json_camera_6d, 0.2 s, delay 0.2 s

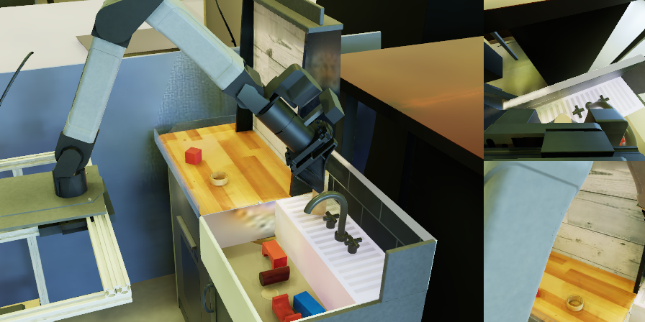R 147 45 1164, 70 62 35, 1 48 -88, 26. Camera 761, 0 -88 -48
{"arm": {"position": [0.147, 0.045, 1.164], "rotation": [0.714, -0.619, -0.328, 0.010, 0.477, -0.879], "gripper": 0.026}}

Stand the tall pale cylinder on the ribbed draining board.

{"arm": {"position": [0.143, 0.049, 1.167], "rotation": [0.724, -0.611, -0.322, 0.014, 0.478, -0.878], "gripper": 0.000}}
